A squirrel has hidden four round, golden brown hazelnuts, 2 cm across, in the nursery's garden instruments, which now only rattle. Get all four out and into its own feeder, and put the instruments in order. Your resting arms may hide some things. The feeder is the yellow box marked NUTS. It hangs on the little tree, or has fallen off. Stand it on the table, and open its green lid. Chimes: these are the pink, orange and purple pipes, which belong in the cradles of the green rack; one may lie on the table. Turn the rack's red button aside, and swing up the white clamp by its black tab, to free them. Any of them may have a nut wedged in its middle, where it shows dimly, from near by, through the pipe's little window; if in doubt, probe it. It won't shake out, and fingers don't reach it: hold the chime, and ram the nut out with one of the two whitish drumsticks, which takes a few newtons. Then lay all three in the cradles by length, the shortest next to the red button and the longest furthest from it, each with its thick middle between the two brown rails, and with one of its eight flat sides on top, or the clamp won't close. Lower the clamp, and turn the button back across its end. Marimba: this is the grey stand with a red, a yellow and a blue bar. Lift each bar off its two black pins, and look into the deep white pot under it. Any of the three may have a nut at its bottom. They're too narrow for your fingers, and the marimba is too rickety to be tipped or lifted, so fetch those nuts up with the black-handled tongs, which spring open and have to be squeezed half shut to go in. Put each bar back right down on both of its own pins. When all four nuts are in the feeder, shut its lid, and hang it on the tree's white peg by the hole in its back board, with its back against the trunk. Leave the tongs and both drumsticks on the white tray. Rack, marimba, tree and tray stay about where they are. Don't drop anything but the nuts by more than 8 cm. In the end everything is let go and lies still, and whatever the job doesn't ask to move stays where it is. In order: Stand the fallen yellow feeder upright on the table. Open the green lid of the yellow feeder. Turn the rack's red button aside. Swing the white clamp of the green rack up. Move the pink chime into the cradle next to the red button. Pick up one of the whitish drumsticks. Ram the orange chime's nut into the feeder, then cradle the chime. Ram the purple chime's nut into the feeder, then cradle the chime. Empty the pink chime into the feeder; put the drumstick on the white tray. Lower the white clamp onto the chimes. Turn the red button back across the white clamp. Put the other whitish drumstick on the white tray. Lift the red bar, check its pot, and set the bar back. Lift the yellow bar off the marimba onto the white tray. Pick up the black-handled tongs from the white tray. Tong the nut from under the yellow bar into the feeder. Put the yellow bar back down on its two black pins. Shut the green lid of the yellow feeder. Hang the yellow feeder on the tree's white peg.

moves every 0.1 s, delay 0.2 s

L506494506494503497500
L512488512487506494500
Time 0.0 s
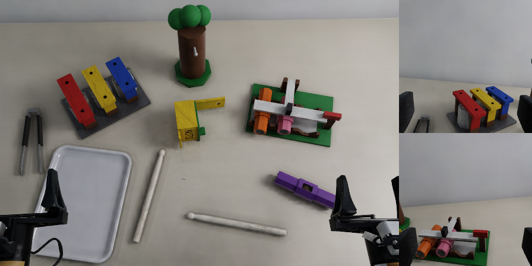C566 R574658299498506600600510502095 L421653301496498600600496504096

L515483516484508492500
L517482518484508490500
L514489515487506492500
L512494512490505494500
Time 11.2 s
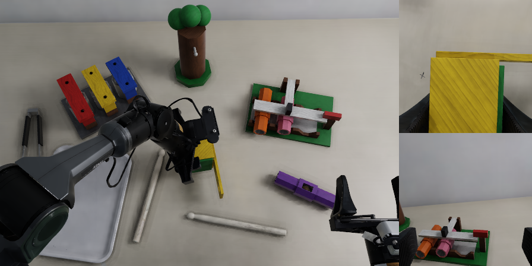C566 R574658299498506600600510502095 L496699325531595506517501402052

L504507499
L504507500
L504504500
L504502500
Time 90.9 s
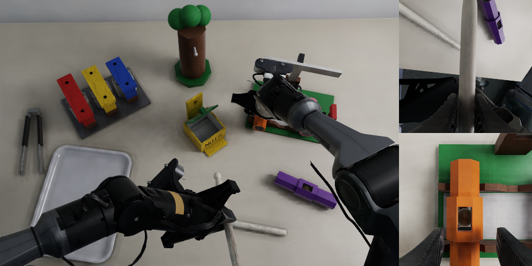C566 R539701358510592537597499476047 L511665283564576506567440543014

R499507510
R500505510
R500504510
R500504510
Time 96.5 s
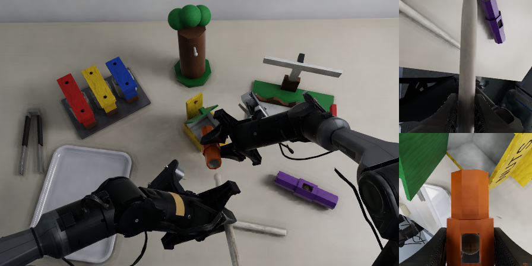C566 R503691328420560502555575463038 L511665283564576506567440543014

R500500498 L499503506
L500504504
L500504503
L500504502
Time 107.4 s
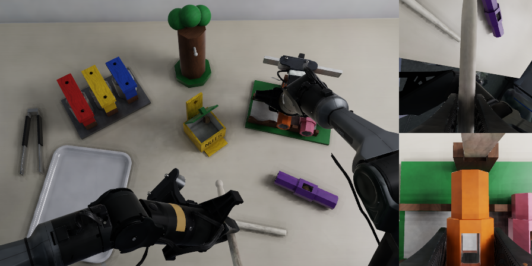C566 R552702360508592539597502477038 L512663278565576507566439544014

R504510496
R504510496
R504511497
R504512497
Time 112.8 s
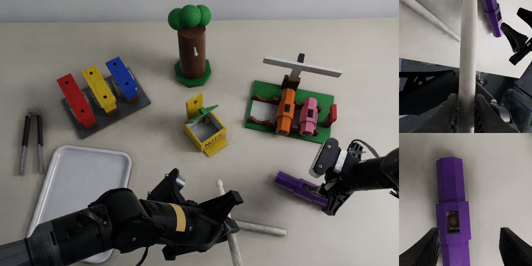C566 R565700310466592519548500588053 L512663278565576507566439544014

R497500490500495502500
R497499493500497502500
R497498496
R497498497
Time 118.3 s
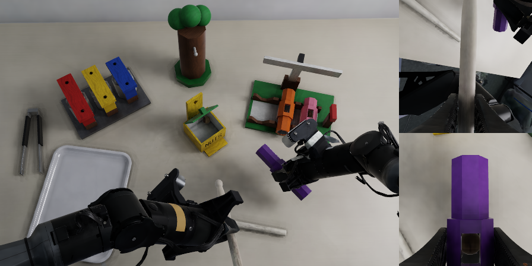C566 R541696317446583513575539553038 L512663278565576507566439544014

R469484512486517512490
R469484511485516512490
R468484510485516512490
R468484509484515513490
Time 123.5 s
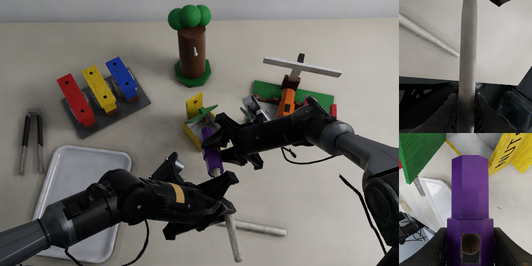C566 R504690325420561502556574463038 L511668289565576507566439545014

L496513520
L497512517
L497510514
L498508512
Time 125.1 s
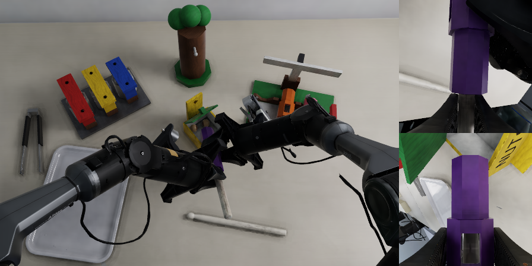C566 R504690325420560502556574463038 L508679307565576508565439546014

L507482471
L506482471
L504481466
L503481463
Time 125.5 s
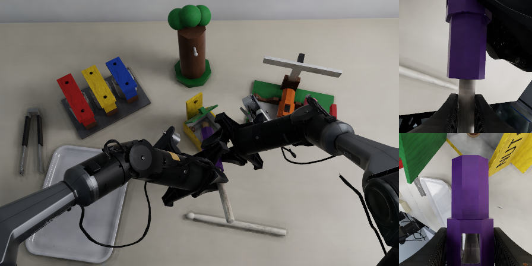C566 R504690325420560502556574463038 L509676302565575508565439546014

L502485469
L503483468
L503480465
L504476459
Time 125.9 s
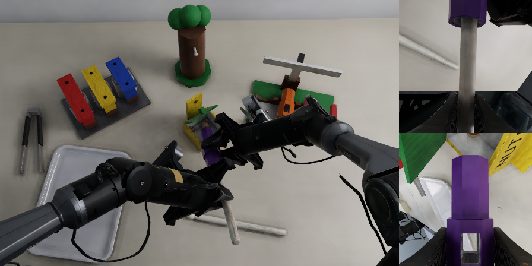C566 R504690325420560502556574463038 L511671293565576507565440545014

L505474457
L503481471
L501487485
L499493494
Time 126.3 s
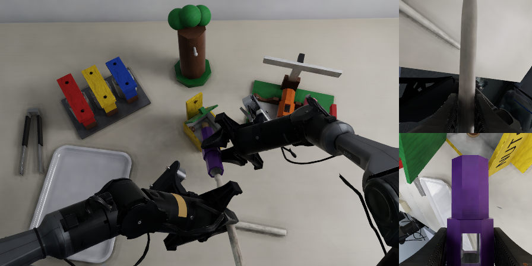C566 R504690325420560502556574463038 L512664280565576507566440546014

L499495497
L500495496
L500495496
L500495497
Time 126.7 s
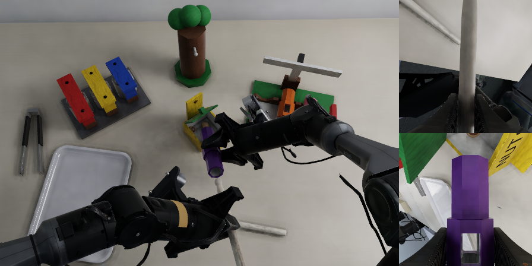C566 R504690325420560502556574463038 L512664280564576507566440546014

L500497499
hold
hold
hold
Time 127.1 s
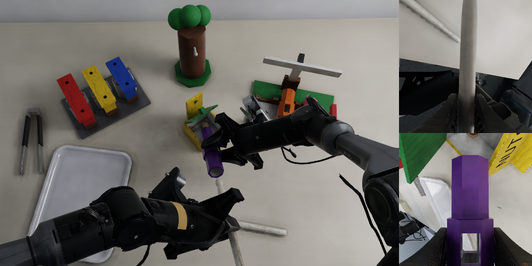C566 R504690325420560502556574463038 L512663279565576507566440545014

R502486499 L501494489
R503471498500501499490 L503488478
R503474498 L502489482
R511488508504500491490 L501494491
R519503518507500484490
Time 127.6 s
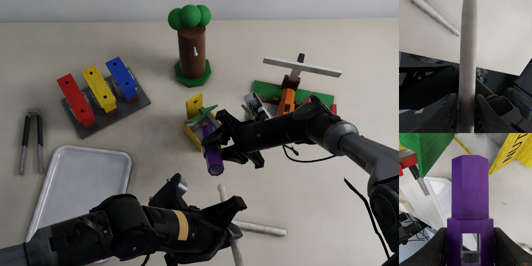C566 R504683325420560503555574462038 L513660274565576507566439545014

R525510526509501479490
R528513531511502477490
R529514533511502476490
R529515534512502475490
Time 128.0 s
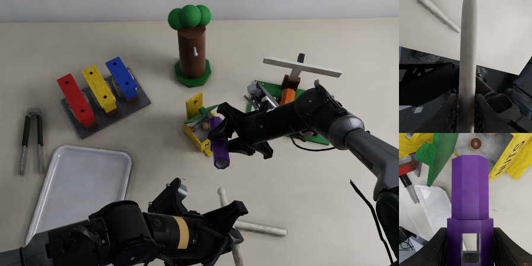C566 R510684331432573507568566467038 L513659274565576507566440545014

R529516534511503475490
R529517535511503476490
R530516536512503476490
R529515536512502476490
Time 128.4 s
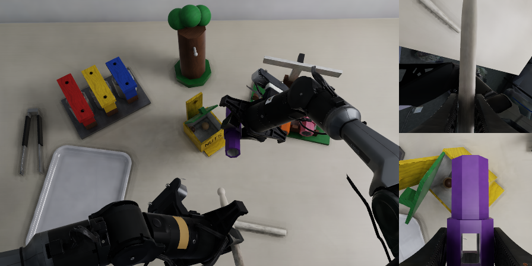C566 R520689340456588516584547472038 L513659274565576507566440545014

R529514536512502476490
R528513537512501476490
R519509528509501484490
R517507526509501486490
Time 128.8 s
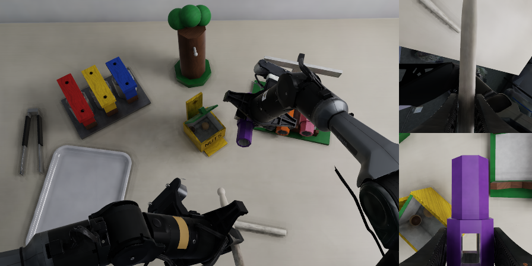C566 R529693349480595525593526475038 L513659274565576507566440545014

R516506525509501487490
R515506525509500486490
R511504520508499490490
R509503518507499492490
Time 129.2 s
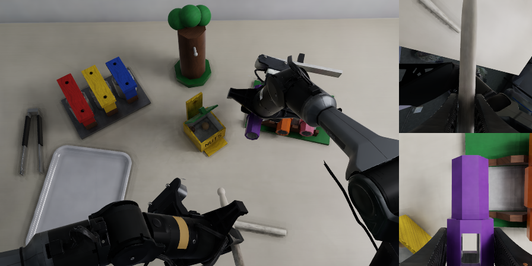C566 R534695354493595530596515475038 L513659274565576507566440545014

R507503517506499493490
R506503516506499493490
R506503515506499493490
R506502514505499494490
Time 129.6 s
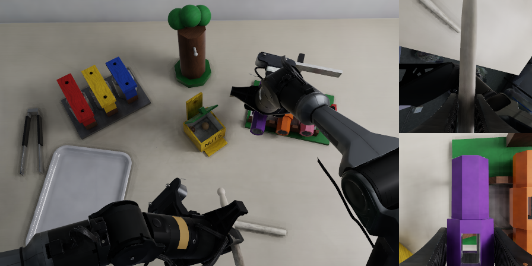C566 R537697358502594534597507475038 L513659274565576507566440545014

R505502514505499494490
R505502514505499494490
R504502512504499495490
R502502509503499497490
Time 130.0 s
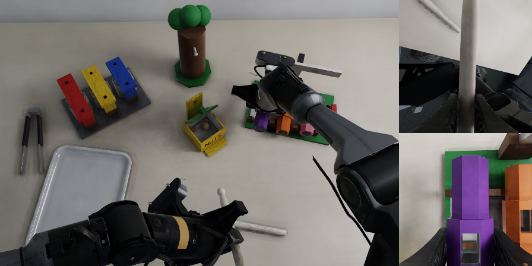C566 R539697360507593536597502475038 L513659274565576507566440545014

R501501507503499498490
R500500506502499499490
R500500505502498499490
R500501505502498499490
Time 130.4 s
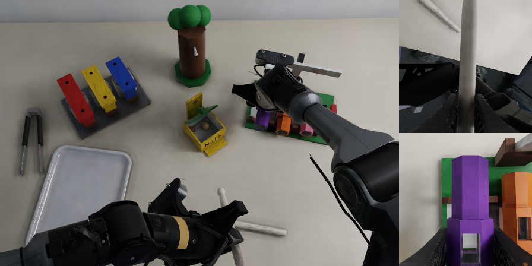C566 R539698361509592538597501474038 L513659274565576507566440545014

R500501504
R499500504
R499500503
hold
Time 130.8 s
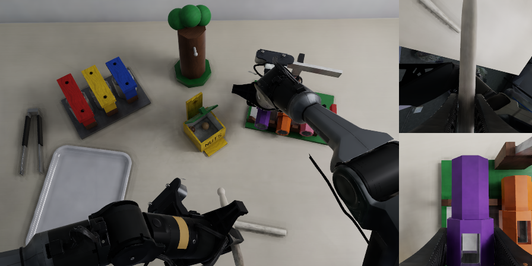C566 R540698362510592539597500476038 L513659274565576507566440545014

hold
hold
hold
hold
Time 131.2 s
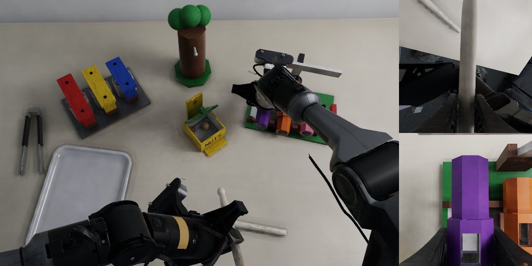C566 R539698362509592539597500476038 L513659274565576507566440545014

R500507501
R500514501
R500513501
R501515499
R502516497
R502516496
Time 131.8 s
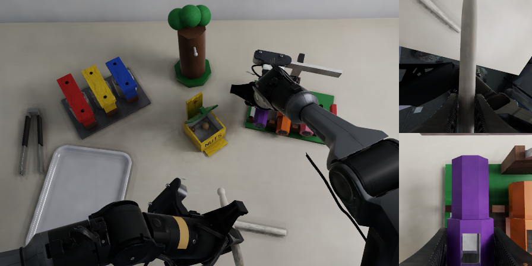C566 R539701364509591540597501477038 L513659274565576507566440545014

R502515496
R502511496
R502510496
R502511496
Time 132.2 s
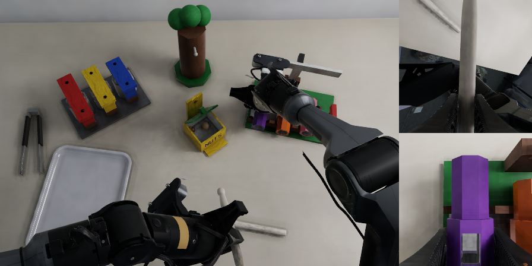C566 R539704364509591540597501476038 L513659274565576507566440545014

R503513496
R503512495
R503509495
R503506495
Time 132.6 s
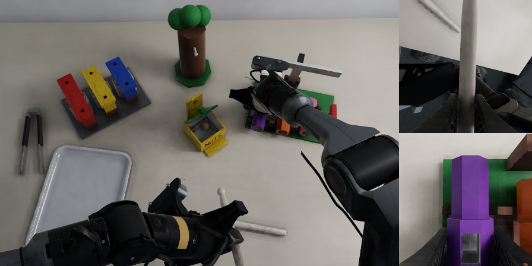C566 R539707364509591541597501477038 L513659274565576507566440545014

R502505496
R503504496
R502504496
R502503497
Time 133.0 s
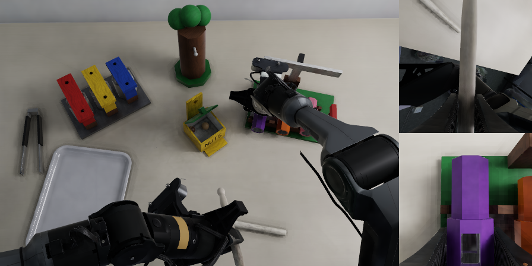C566 R539707364509591540597501476038 L513659274565576507566440545014

R501502498
hold
hold
R500500500500500500514
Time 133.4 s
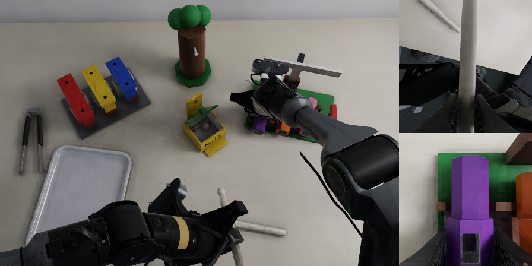C566 R539708363509591540597500476038 L513659274565576507566440545014

R500500500500500500509
R500500500500500500505
hold
hold
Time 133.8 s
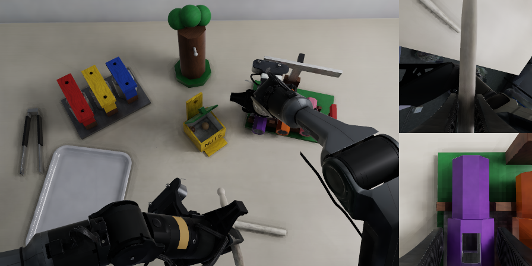C566 R539708363509591540597500476047 L513659274565576507566440545014

hold
R499490495
R497480490
R497471486
R496466484
R512472484
R528480484
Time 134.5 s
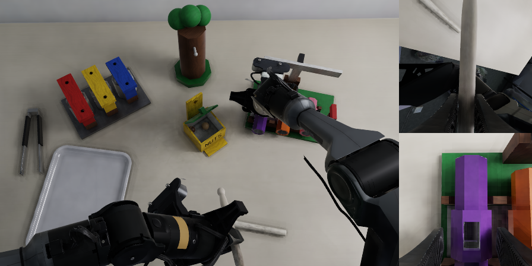C566 R538700360509591541597501476047 L513659274565576507566440545014

R536486486499501500500
R542491488
R542494490500500501500
R539496491
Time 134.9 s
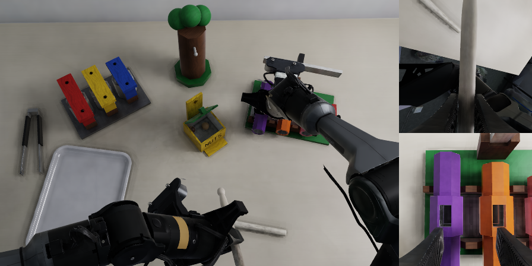C566 R548696355510591539597500475047 L513659274565576507566440545014

R539498491
R539500491501499500500
R532500493
R519507501
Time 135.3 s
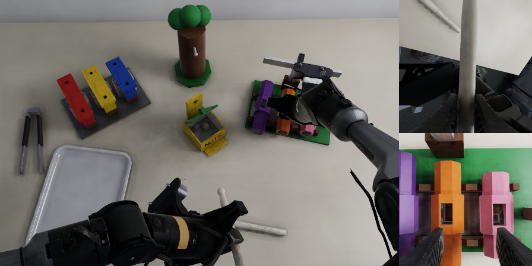C566 R562696351509592538597500476047 L513659274565576507566440545014

R508513508
R502511508
R502515508
R503514507
